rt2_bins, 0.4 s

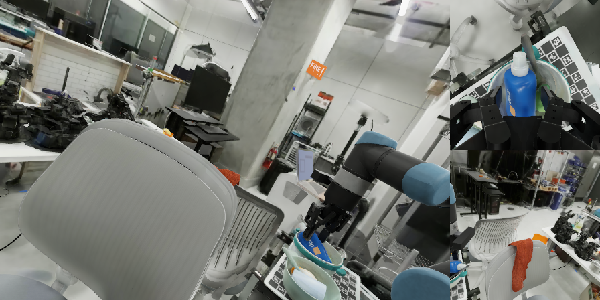R 285 -31 273, 0 1 -100, -56 -83 -1, 53. Camera 305 605 520, 46 -85 -24, -75 -52 41

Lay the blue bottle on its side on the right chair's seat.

0 128 128 119 128 128 128 107
